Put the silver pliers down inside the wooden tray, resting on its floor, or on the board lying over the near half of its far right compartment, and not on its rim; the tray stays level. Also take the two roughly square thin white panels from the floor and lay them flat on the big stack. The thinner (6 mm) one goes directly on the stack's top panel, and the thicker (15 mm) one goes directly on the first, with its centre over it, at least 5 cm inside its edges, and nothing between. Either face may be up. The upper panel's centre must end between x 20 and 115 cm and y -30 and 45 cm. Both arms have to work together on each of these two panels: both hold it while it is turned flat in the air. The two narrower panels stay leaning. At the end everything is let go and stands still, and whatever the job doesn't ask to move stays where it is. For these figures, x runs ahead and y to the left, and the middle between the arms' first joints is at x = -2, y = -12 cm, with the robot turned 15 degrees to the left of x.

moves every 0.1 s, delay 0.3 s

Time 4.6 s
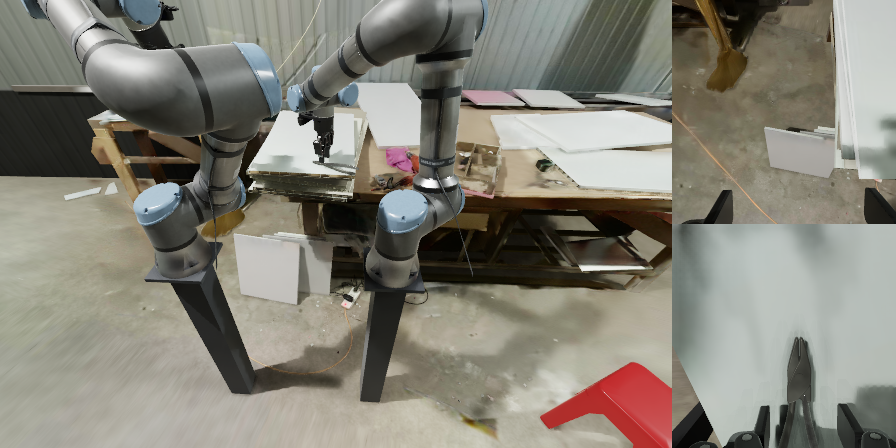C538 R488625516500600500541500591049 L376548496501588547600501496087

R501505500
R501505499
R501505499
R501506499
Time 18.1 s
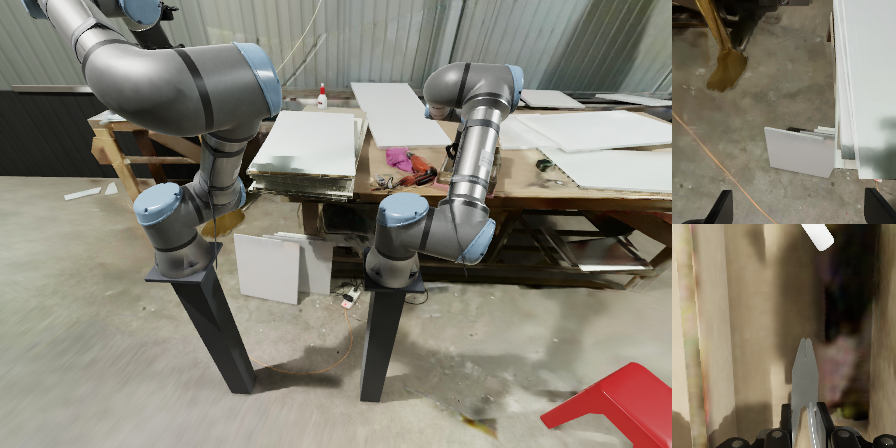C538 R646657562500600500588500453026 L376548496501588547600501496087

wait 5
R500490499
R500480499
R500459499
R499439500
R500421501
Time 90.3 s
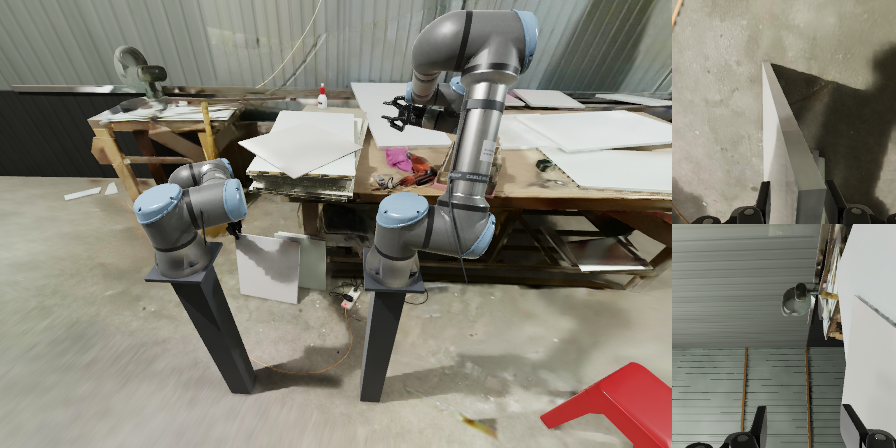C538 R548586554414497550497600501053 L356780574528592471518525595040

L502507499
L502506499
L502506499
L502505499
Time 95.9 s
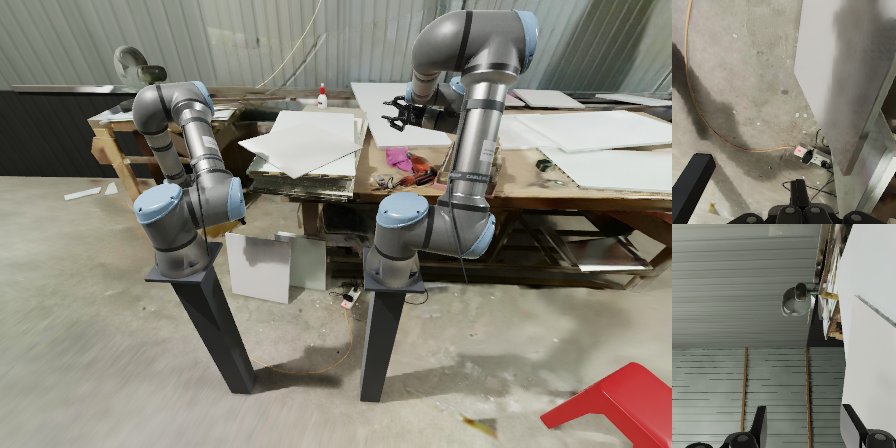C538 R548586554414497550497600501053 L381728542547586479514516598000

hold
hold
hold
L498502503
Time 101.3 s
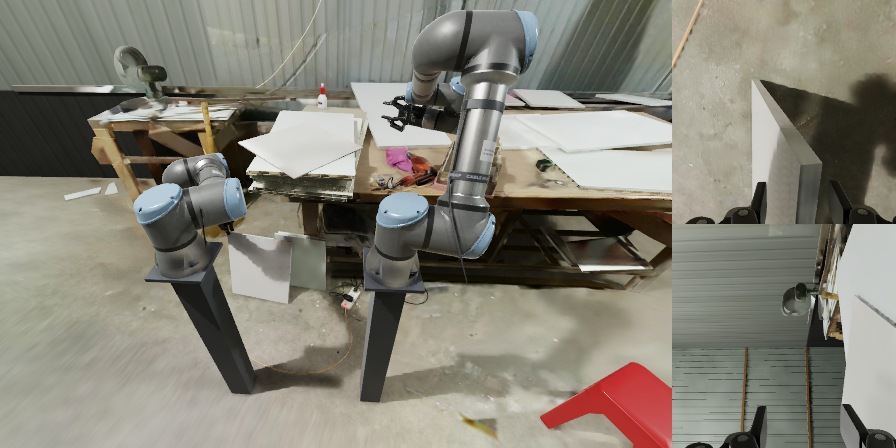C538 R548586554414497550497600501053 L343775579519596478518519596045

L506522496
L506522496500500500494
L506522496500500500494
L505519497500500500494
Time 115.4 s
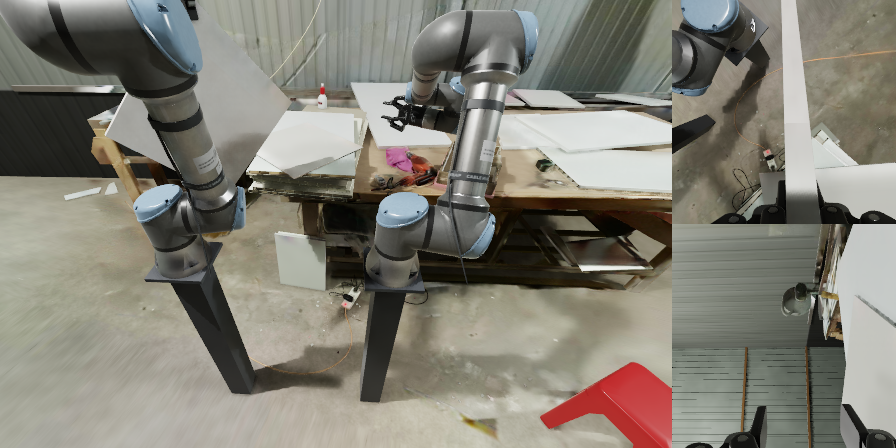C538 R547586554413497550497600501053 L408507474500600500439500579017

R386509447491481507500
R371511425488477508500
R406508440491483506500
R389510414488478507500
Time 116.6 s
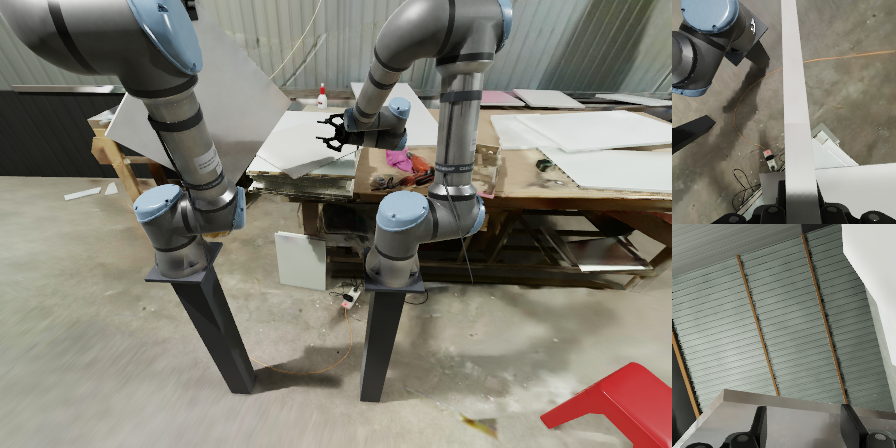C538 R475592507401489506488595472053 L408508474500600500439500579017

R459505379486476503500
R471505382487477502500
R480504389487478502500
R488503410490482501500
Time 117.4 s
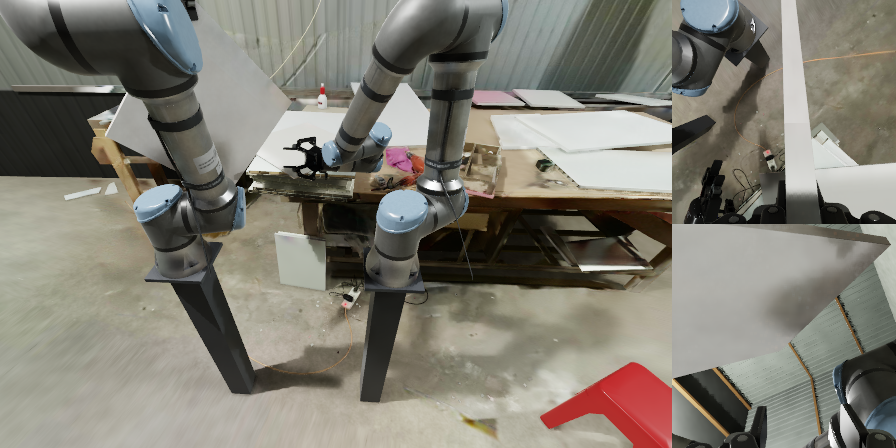C538 R456595455405482473498587450053 L408508474500600500439500579017

R500500496
R500500498
hold
hold
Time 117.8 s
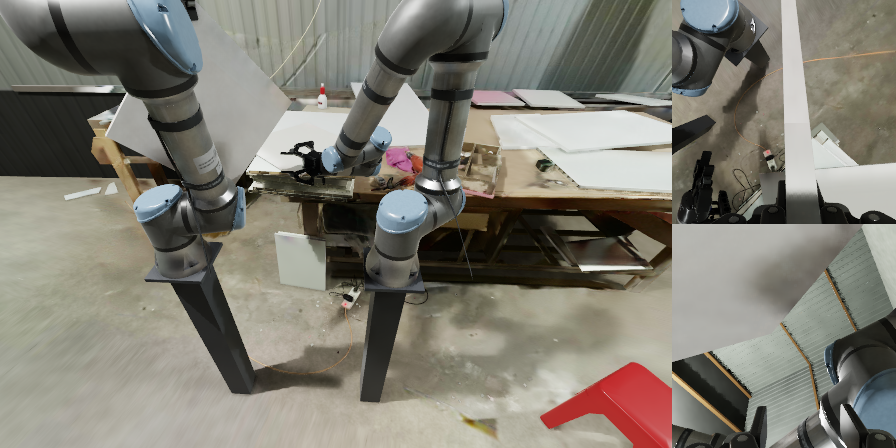C538 R455595451406482471499586449053 L408508474500600500439500579017

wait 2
R498502501498500500500
R492509504494499499500
R484520507486498497500
R474534509478497495500
R465549510469495494500
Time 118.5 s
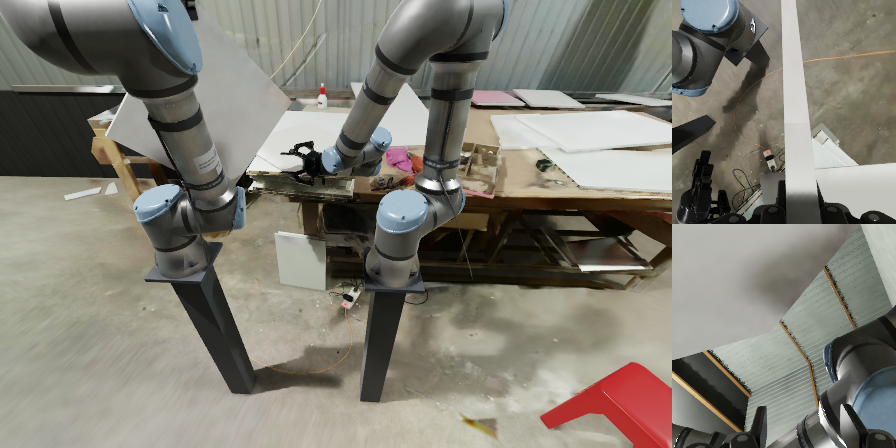C538 R455595451406481470499586448053 L408508474500600500439500579017

R458563509461494492500
R454577505455492490500
R454589498450491489500
R458598491447490488500
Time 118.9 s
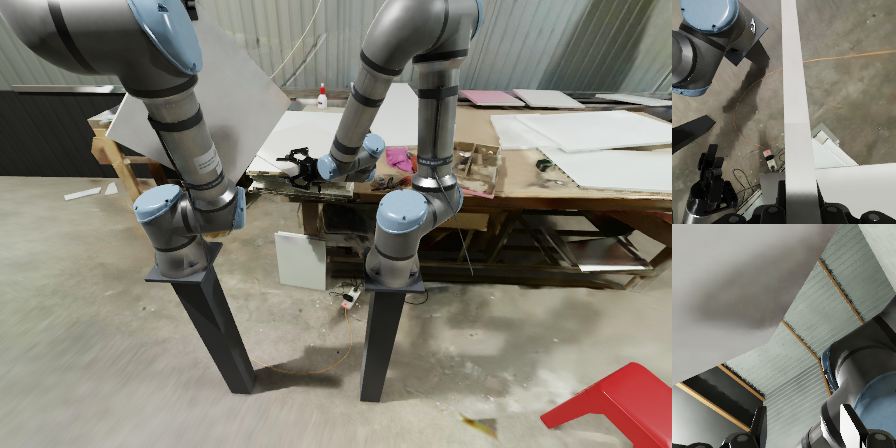C538 R450602453406480471503576435053 L408508474500600500439500579017

R465603483446490488500
R474604476446490488500
R483601472448490488500
R492593469452491489500
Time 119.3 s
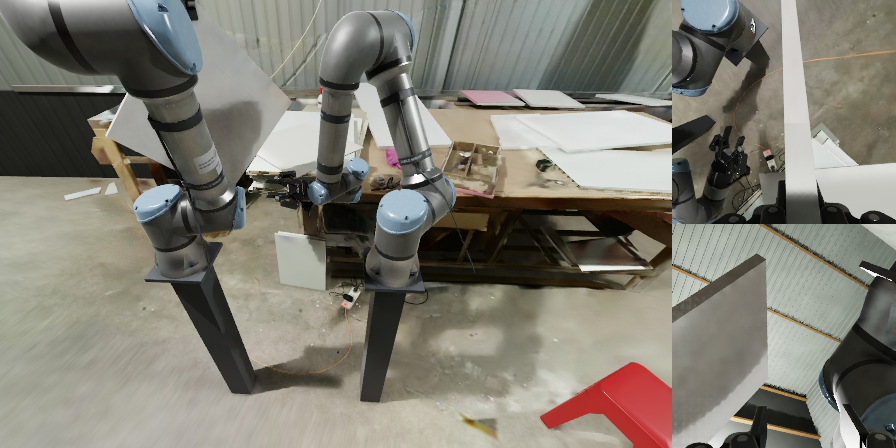C538 R438625453407475474515539409053 L408508474500600500439500579017

R499582470458492490500
R504567473466493492500
R505550480475495494500
R504532487484497496500
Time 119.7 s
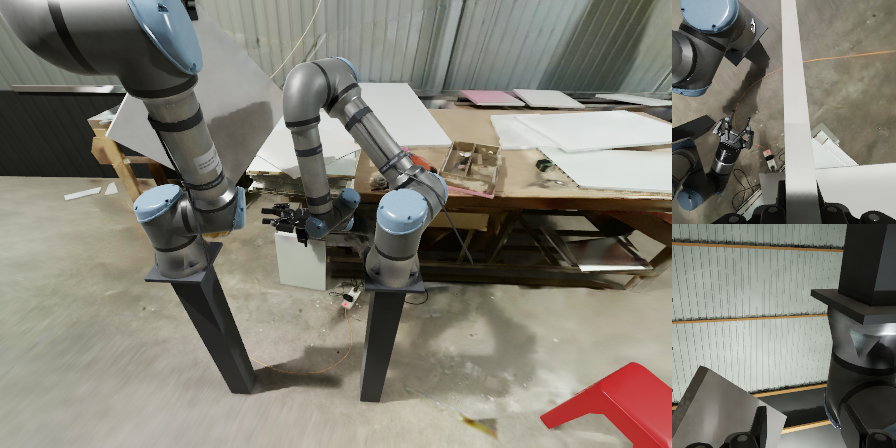C538 R433646447406473477524501403053 L408508474500600500439500579017

R503519492490498497500
R502510496495499499500
R501506498
R500503499
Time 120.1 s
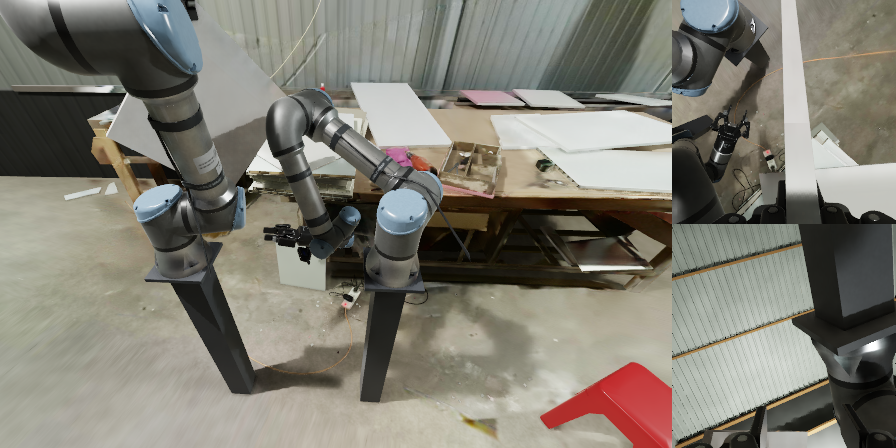C538 R434659441406473479528477407053 L408508474500600500439500579017

R500502500
hold
hold
hold
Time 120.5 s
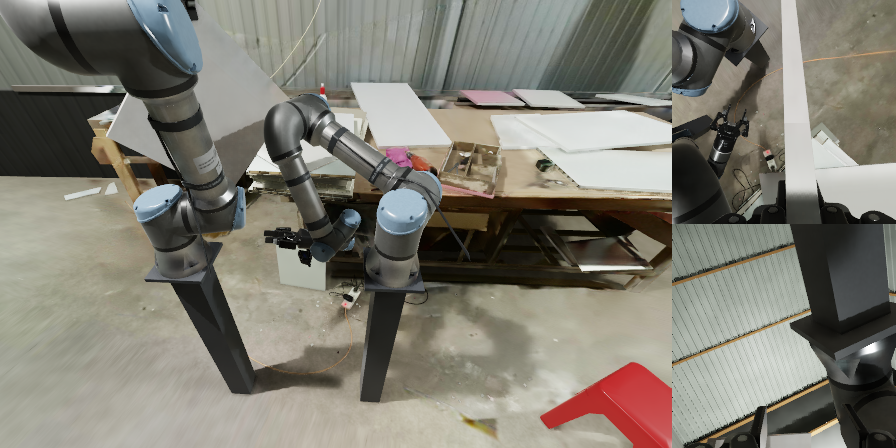C538 R435660441406473479528475407053 L408508474500600500439500579017

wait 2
R497500503
R487498511499501504500
R473496523498501510500
R457491536497502517500
R443486546496501523500
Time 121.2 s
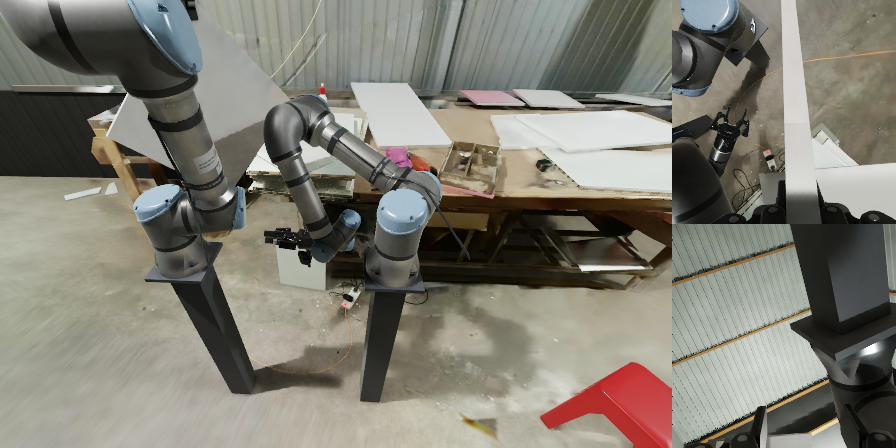C538 R434661441406473479528474408053 L408508474500600500439500579017

R435480554494500530500
R432473557493497535500
R436466557492494539500
R444461553492491541500
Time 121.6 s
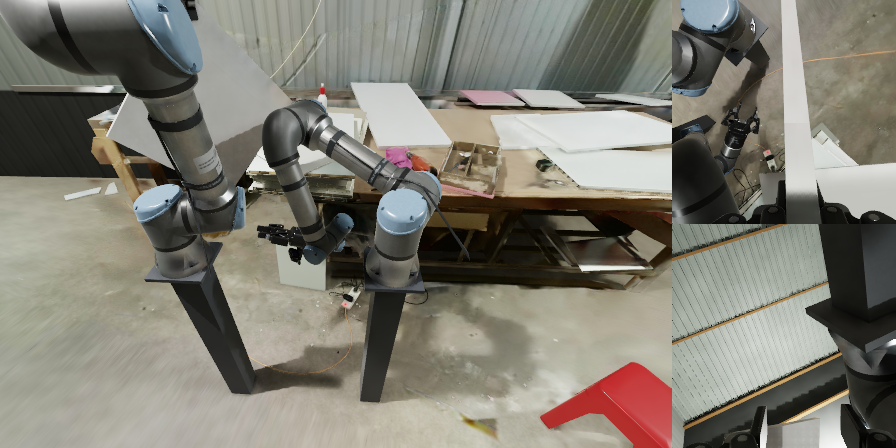C538 R423659451411459481530477408053 L408508474500600500439500579017

R455459547493488542500
R467460540494486542500
R478463532495484539500
R488469524496484535500
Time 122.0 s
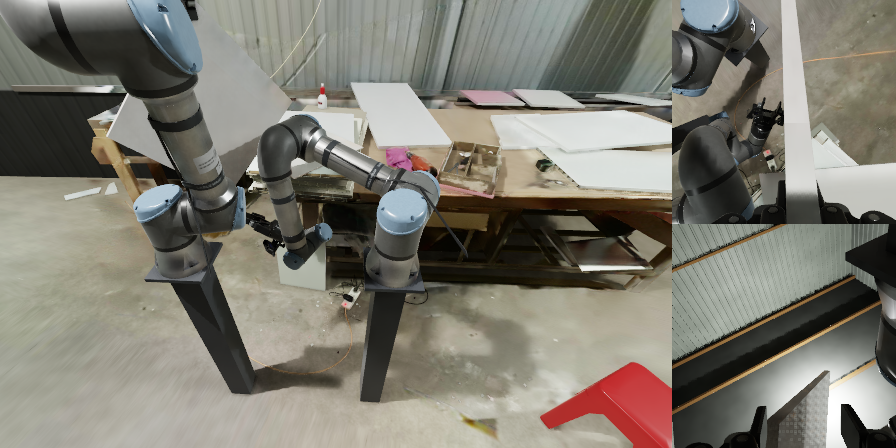C538 R408651465430431481541483410053 L408508474500600500439500579017

R496476517497486529500
R500483511498489522500
R501490507499492514500
R501494504500495508500
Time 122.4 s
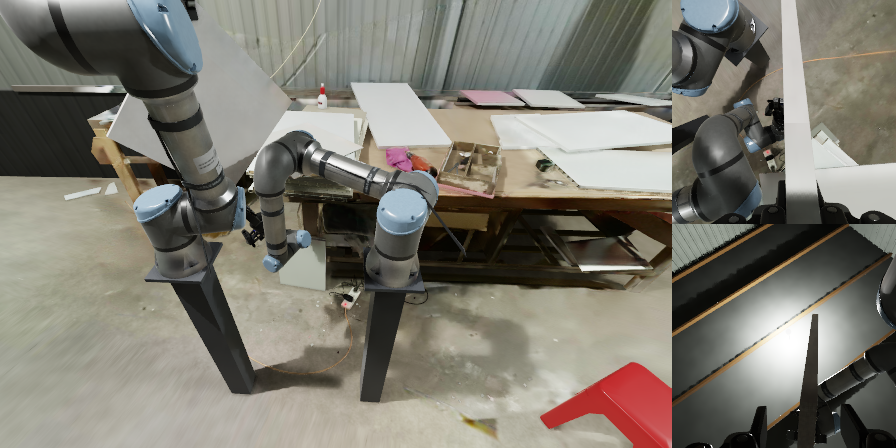C538 R403642473458412477555495417053 L408508474500600500439500579017

R501497502500497504500
hold
hold
hold
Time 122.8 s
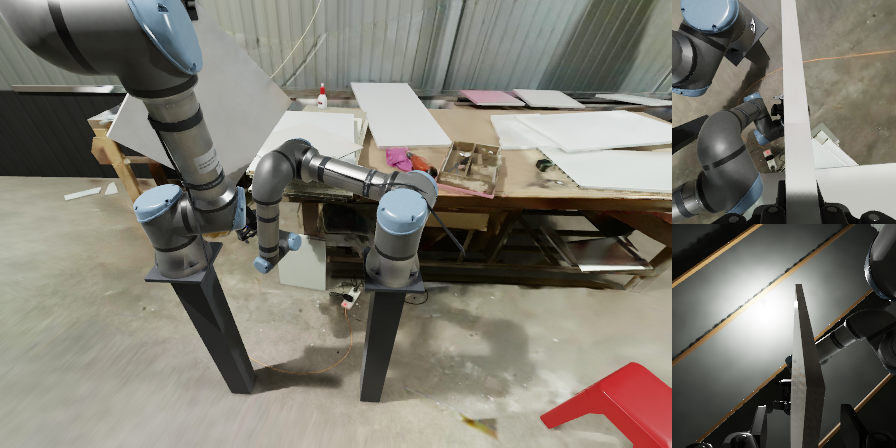C538 R403640474470408475561502421053 L408508474500600500439500579017

hold
hold
R499479491499498499500
R498458483499496497500
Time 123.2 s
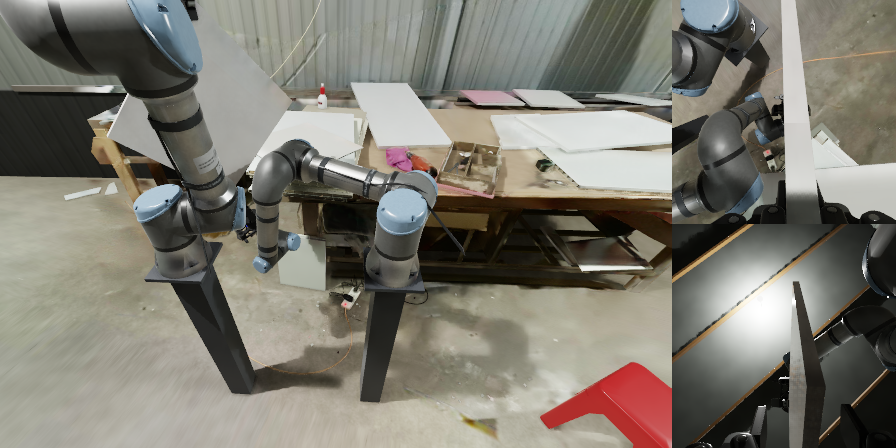C538 R403639474471408475561502421053 L408508474500600500439500579017

R494448480499497497487
R491444481500497498487
R492458486500499499477
R494472491500499499477
R497484495500500500483
R498491497500500500490
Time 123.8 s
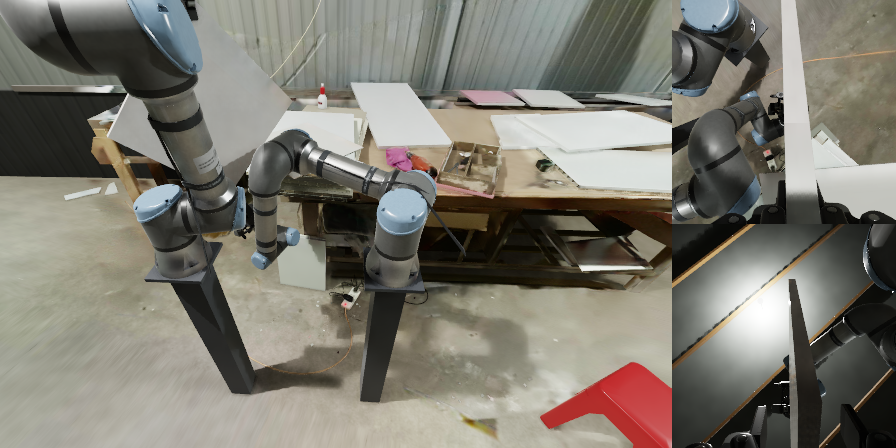C538 R402628470469408475564500423046 L408508474500600500439500579017

R499495499500500500494
R499497499
R499498500
hold
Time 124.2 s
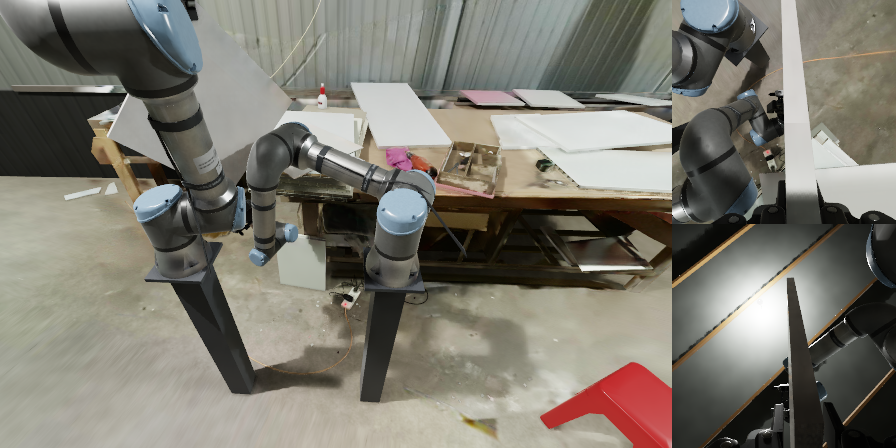C538 R401624469469408475564500423030 L408508474500600500439500579017

hold
hold
hold
hold
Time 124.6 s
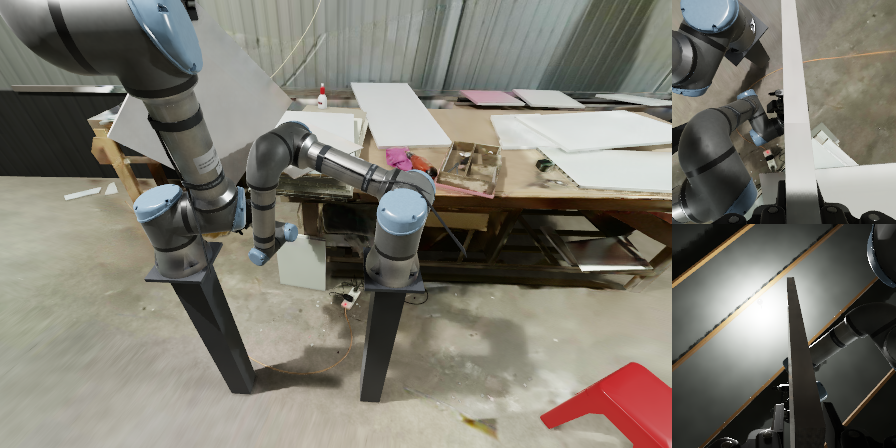C538 R401624469469408475564500423029 L408508474500600500439500579017

R501500500500500500471
R500500500500500500471
R500500500500500500471
hold
R500500500500500500480
R500500500500500500484
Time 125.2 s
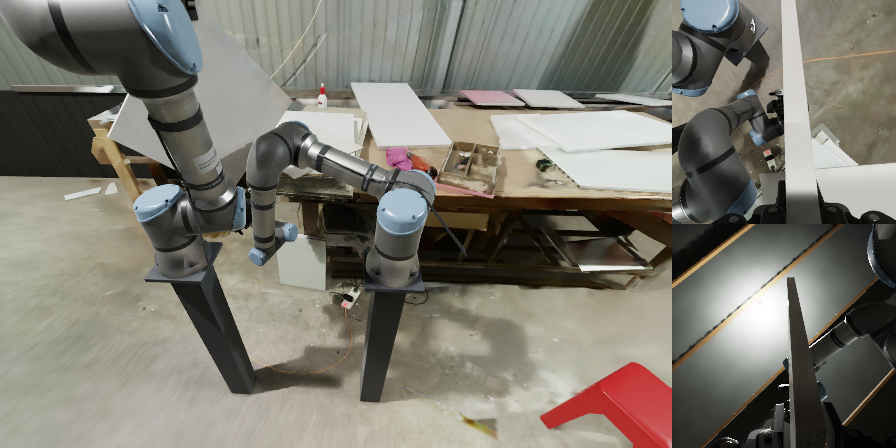C538 R401624469469408475564500423025 L408508474500600500439500579017

R500500500500500500484
R500500500500500500484
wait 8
R508492498499503496490 L492492503498503496490
R515484496498506492490 L484484505497506492490
R526473494497511486490 L472474510496511486490
R535464493496515481490 L462467513495515481490
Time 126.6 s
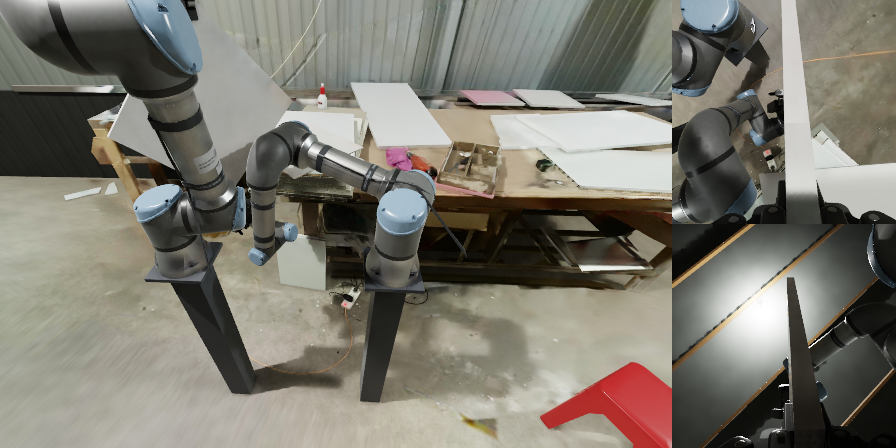C538 R401624469469408475564500423017 L408507474500600500439500579017

R534466494496515481490 L463470513496515482490
R531470495497514483490 L467476511497514483490
R526475497498512486490 L472482509499512486490
R522479498499511488490 L476487508499510488490
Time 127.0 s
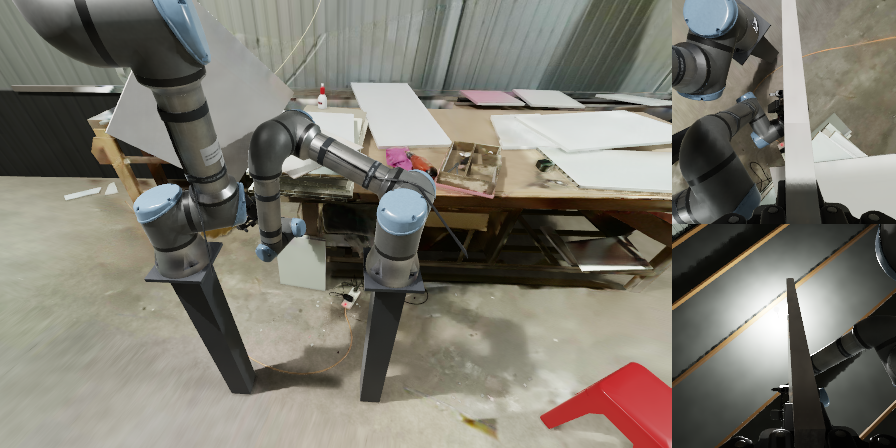C538 R406618467459411480557492418017 L402502476509599497446508584017

R520481499499510489490 L478489508500509489490
R516486499500508491490 L483492506500507491490
R515486500500508491490 L483493506500507491490
R515486501500508491490 L483494507500508491490
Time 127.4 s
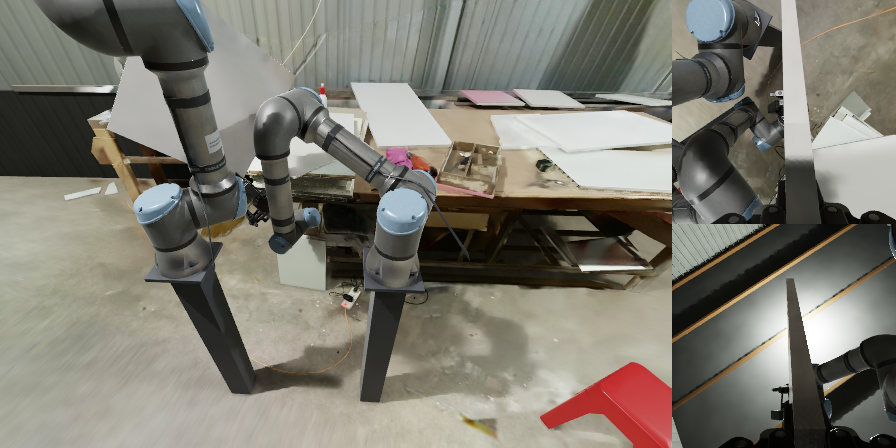C538 R412612466446417487547483413017 L395497479521597493457516589017

R516486502501509490490 L482495507501509490490
R517485502501509490490 L480495508501509489490
R517486502501509491490 L482496507501509490490
R517486503502509490490 L481498507501509490490
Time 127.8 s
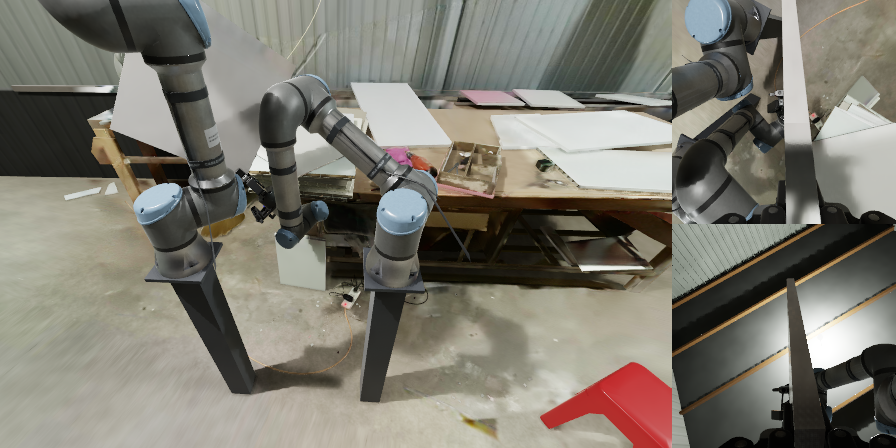C538 R416608466439421491539480410017 L391495480528596491464519591017

R518487503502509490490 L481499508502510489490
R518487504503510489490 L480500508502510489490
R519486504503511488490 L479501508503511488490
R516489503502509491490 L483501507502509490490
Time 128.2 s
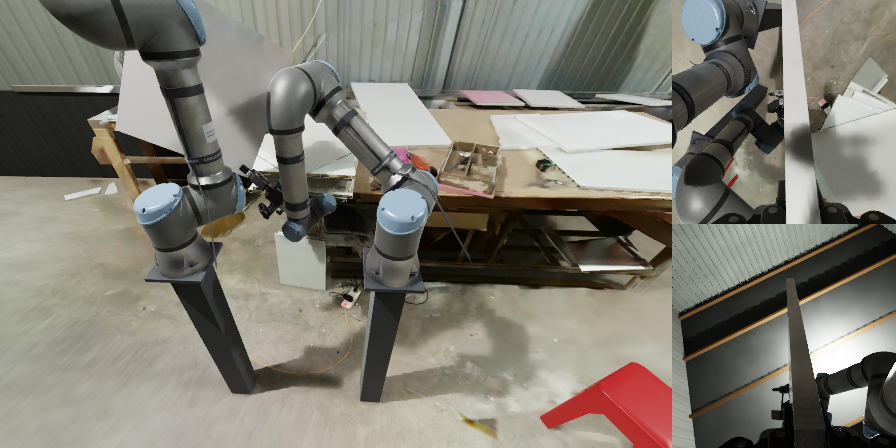C538 R420605467432427495530478407017 L387494482536593490473521594017

R516489504503509490490 L483503507503509490490
R517489505503509490490 L483504507503509490490
R518489506504510489490 L482505508504510489490
R519488506504511489490 L481506508504510489490
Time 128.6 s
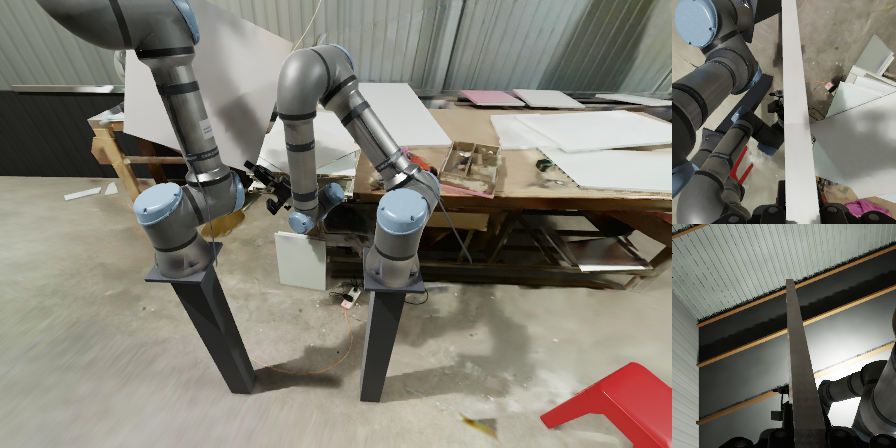C538 R424601468425434500520477405017 L382494484544589488484521596017

R520488507505511488490 L481508508505511488490
R520488507506511488490 L481509509505511488490
R521489508506511488490 L481511509506511487490
R520489507506511488490 L482511508506511488490
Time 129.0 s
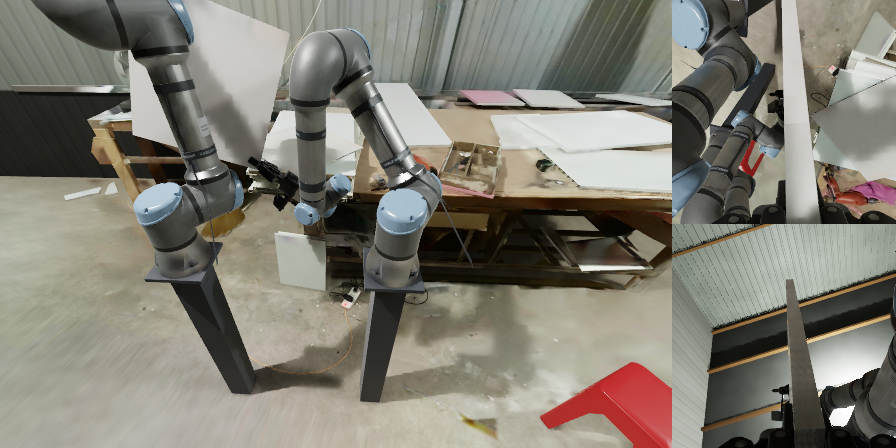C538 R428599469420440504511478403017 L378495486550586487492520598017

R520490507507511488490 L483513508506511487490
R520490508507511488490 L484514509507511487490
R520491508508511488490 L484515509507511487490
R519491508507510488490 L485515508507510488490
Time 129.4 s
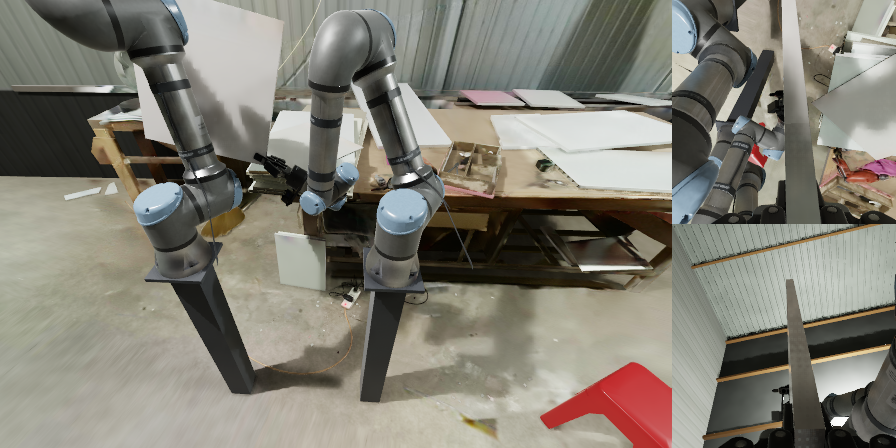C538 R433596471414450510498483401017 L374498488558580486504515599017

R520492508508510488490 L486516508507510488490
R520492508508510488490 L487517508507510488490
R521492508508510488490 L487519509507510488490
R520492508508509489490 L488519508507509488490
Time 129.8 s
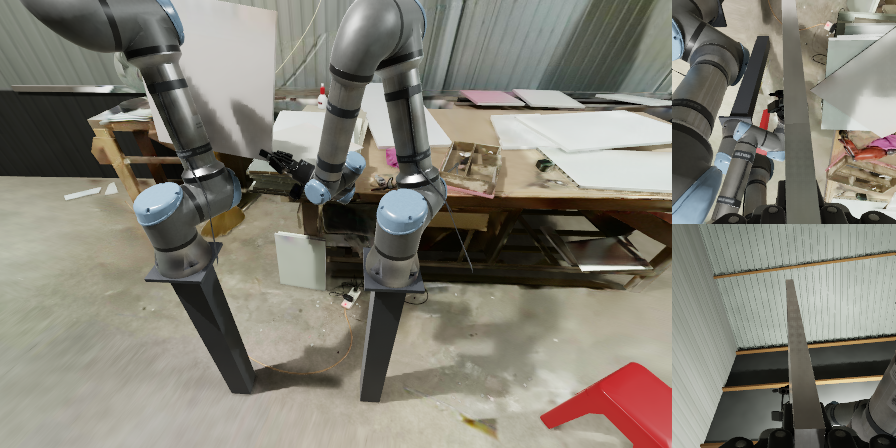C538 R437595473411457515489489401017 L371501490563576485513509599017

R521492508508509489490 L489520508508509488490
R521492508509509489490 L490521508508509488490
R521492508509509488490 L491521508509509488490
R521493508509509488490 L491522508509509488490
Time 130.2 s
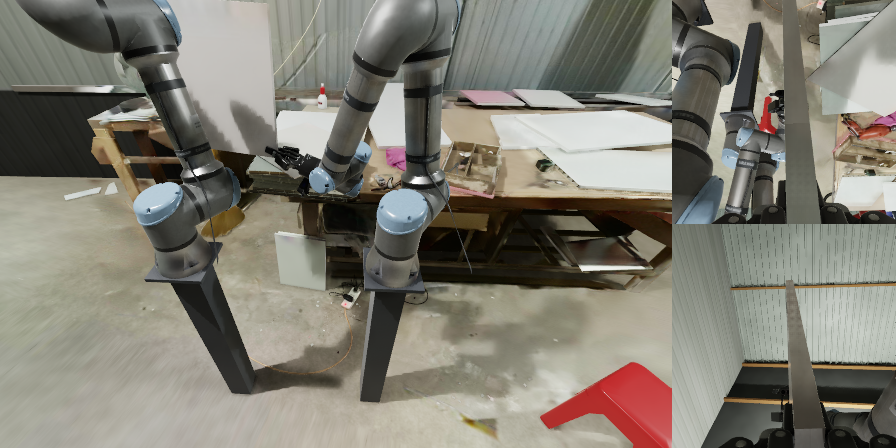C538 R442593474408465519481496402017 L368505492569570484522501598017

R522493508509509488490 L492523508509509488490
R522493508509508489490 L493523508509508488490
R522493508510508489490 L495524508509508488490
R523493508510508489490 L495524508509508488490
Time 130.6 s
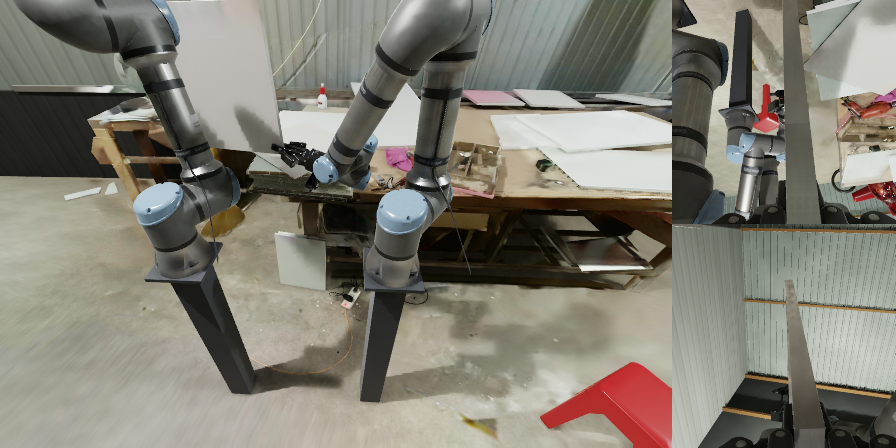C538 R448591476407473525472507404017 L366510494575563483530490595017

R518494506508506491490 L496519506507506491490
R518494506508506491490 L498519506507506491490
R519494506507505491490 L499519505507505491490
R520494506508505490490 L500521505508505491490
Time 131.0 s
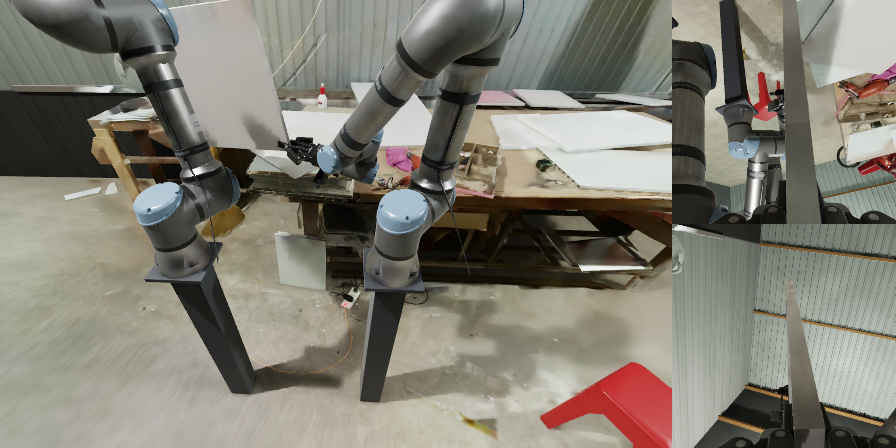C538 R453589478407479529468516407017 L365515496580558482534482592017

R522493507508506490490 L500522505509505490490
R520493506508505491490 L500521505508505491490
R521493506508505491490 L502521505508505491490
R521494506508505491490 L504520504508504491490
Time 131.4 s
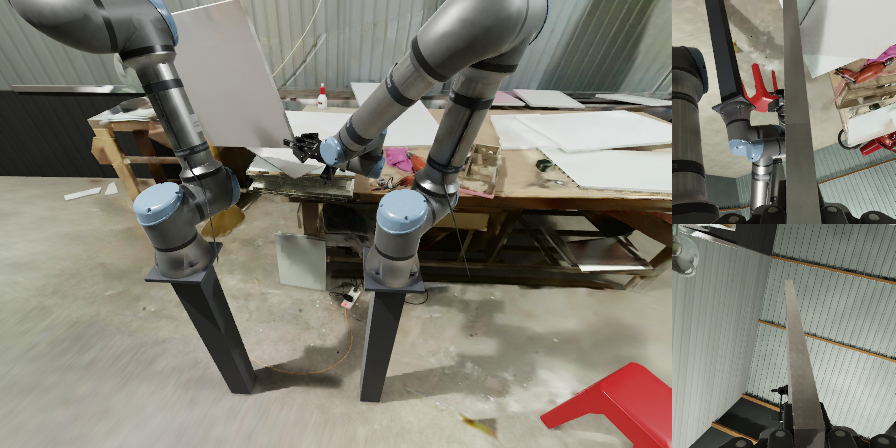C538 R457588479407485532465524409017 L365519497583552481537474589017

R522494506508504491490 L505521504509504491490
R523494507509504491490 L506522504509504491490
R523494507509504491490 L506522504509504491490
R519495505507503492490 L505518503507504493490
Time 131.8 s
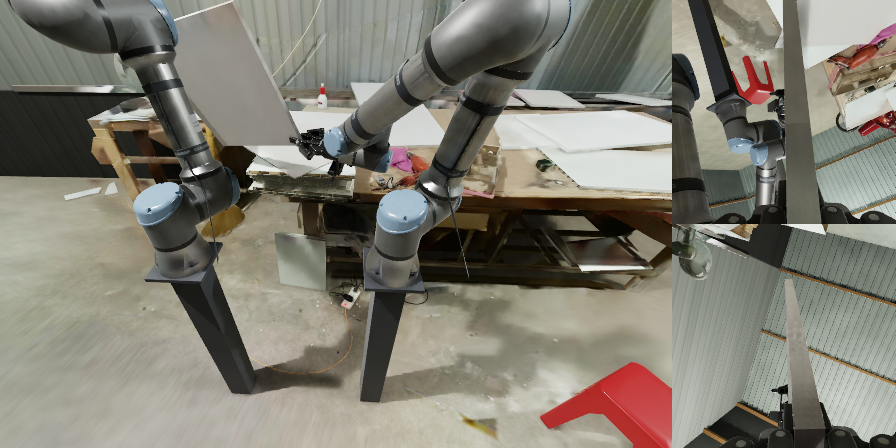C538 R462586481407490535464533413017 L365524498586547481538465586017

R519495505507503492490 L506518503507503493490
R520495505507503492490 L507518503507503493490
R521495506507503492490 L509519503507503492490
R523494506508503492490 L510520502508503492490
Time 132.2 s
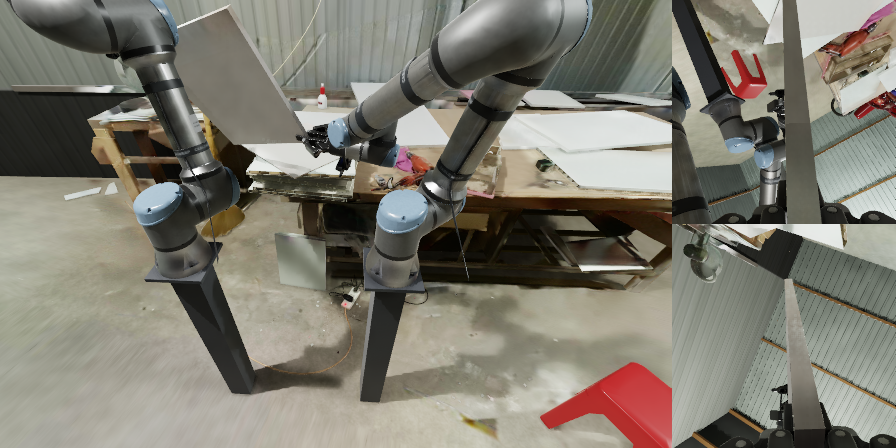C538 R468585482408495538464542417017 L367530499589541481538455581017

R523494506508503492490 L510521502508503492490
R522494506508503492490 L510520502508502492490
R522495506507502493490 L511520502508502492490
R522495507507502493490 L511520502508502493490
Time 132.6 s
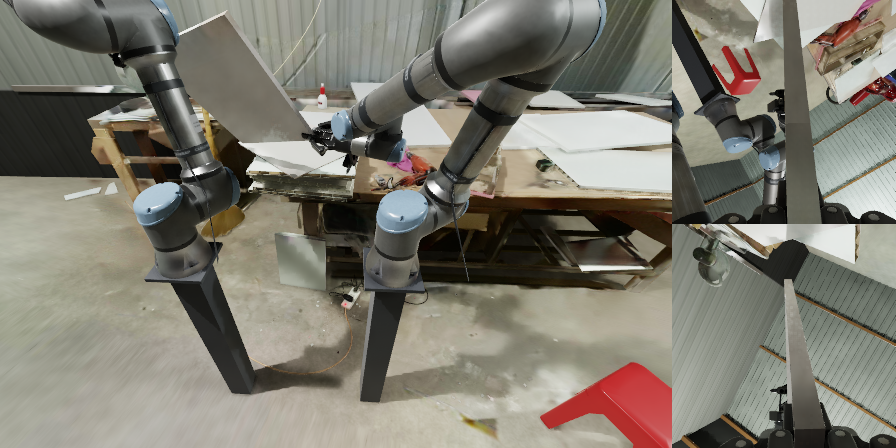C538 R473584484408499540465549421017 L369534500591536481536448577017

R523495507507502493490 L512520502508502493490
R523495507508502493490 L513521502508502493490
R523496507508502492490 L513521502508502493490
R523496507508502492490 L513521502508502493490
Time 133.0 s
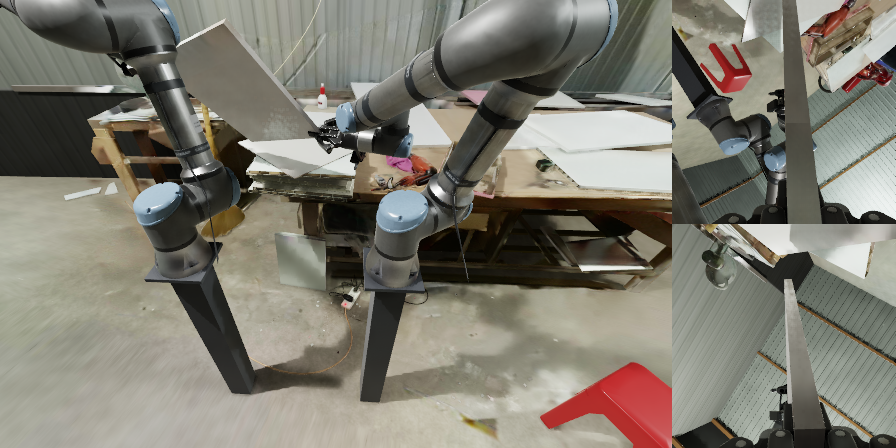C538 R478583485409502541467556424017 L371539501593531482534441573017

R520496507507501493490 L511518501507501494490
R519497507507501494490 L512518501507501494490
R519498507506501494490 L512518501506501494490
R520498507506501494490 L513519502507501494490
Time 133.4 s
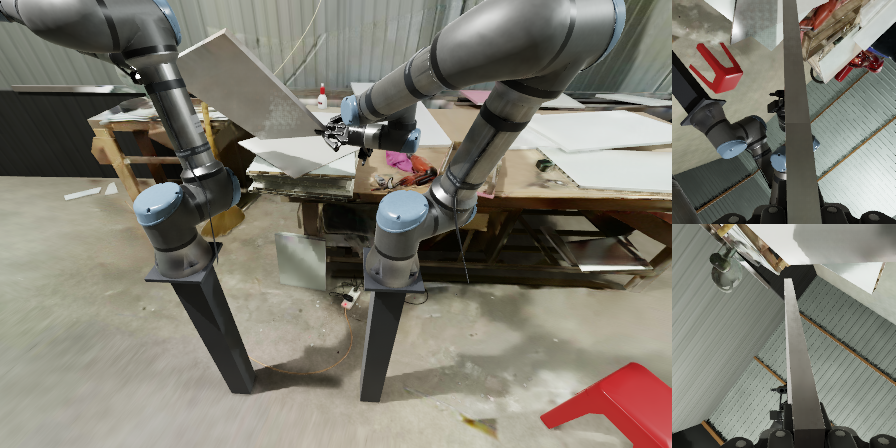C538 R484581486410505543469563429017 L374544501595527482531435569017

R520498508507501494490 L514519502507500494490
R521498508507501494490 L514520502507500494490
R521498508507500494490 L515520502507500494490
R521498508507500494490 L515520502507500494490
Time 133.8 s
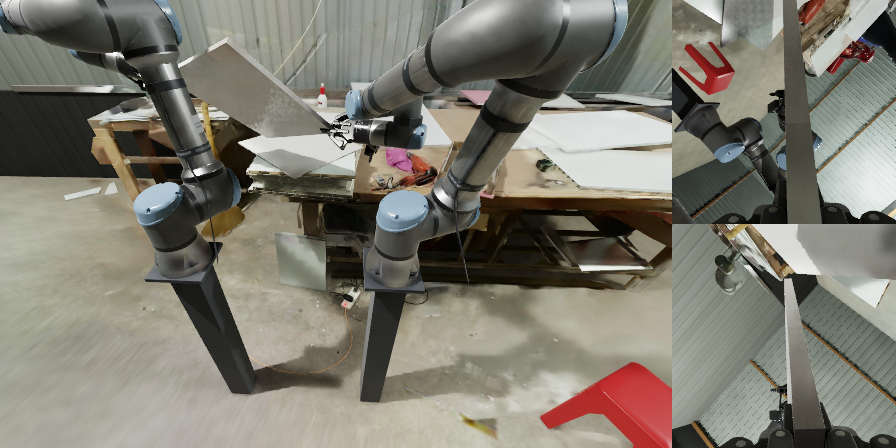C538 R488581488411507544472568432017 L377548501596523483528430565017

R517499507506500495490 L512517501506501495490
R517499507506500495490 L512517502506500495490
R516500507506500495490 L512517502506500495490
R517501508506500495490 L513518503506500495490
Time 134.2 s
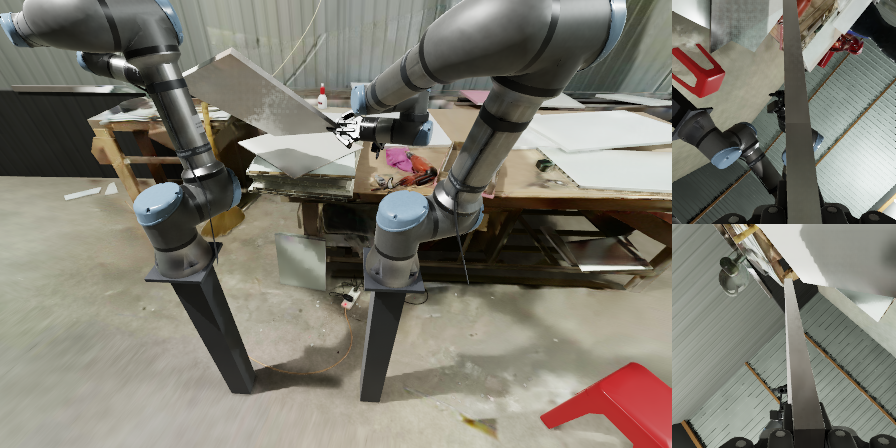C538 R493580489411509545475573436017 L380553502597519484525425561017

R518501508506500495490 L514519503507500495490
R518501509507500495490 L514520503507500495490
R518501509507500495490 L515520503507500495490
R518501509507500495490 L515521503507500494490
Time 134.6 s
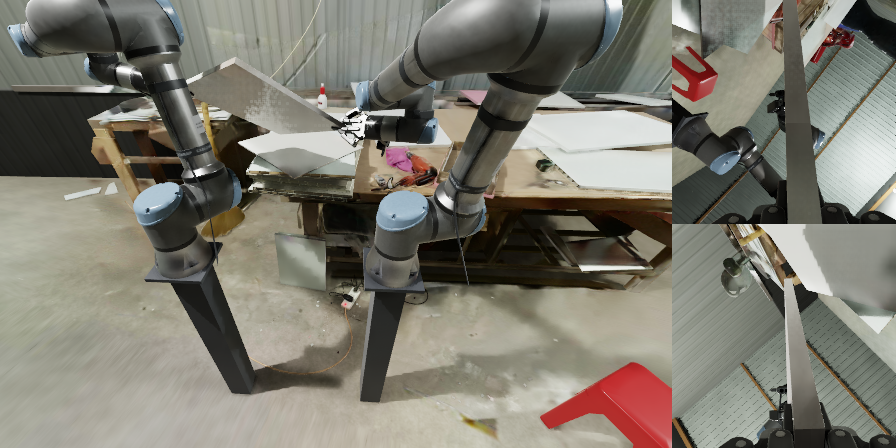C538 R497580491411510545478577440017 L383556502597516485522421557017

R518501509507500495490 L515521504507500494490
R514501507505500496490 L511516503505500496490
R513502507505500496490 L511516504505500496490
R513503508505500496490 L511516504505500496490
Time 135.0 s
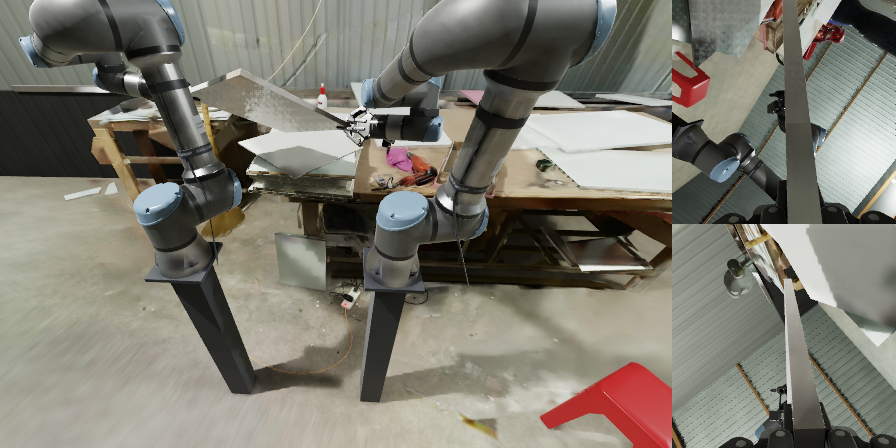C538 R502581493412512546482582445017 L387562503598512486518417552017

R514504509506500496490 L512518505506500496490
R515505510506500496490 L513519505506500496490
R515505510506500496490 L513520506506500496490
R515505510507500496490 L513520506506500496490
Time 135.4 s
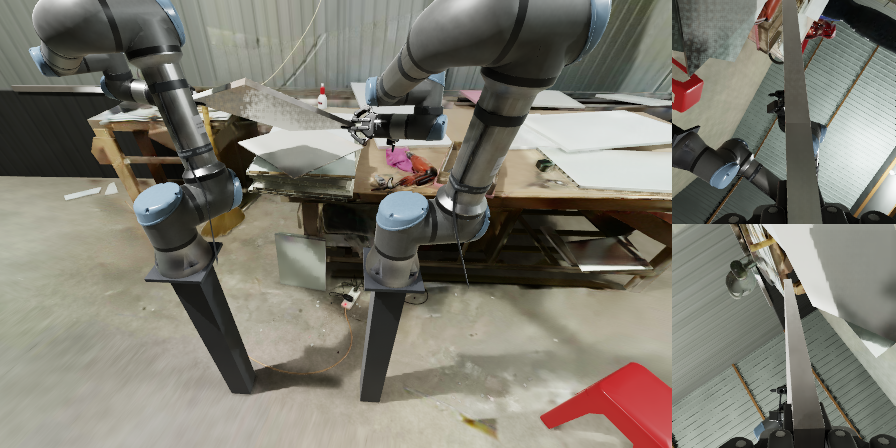C538 R505581495412513547485584448017 L390565504599510486515414549017

R515505510507500496490 L513521506507500496490
R515505510507499496490 L514521506507500496490
R512504509505499497490 L511517505505500497490
R511505509505499497490 L510517506505500497490
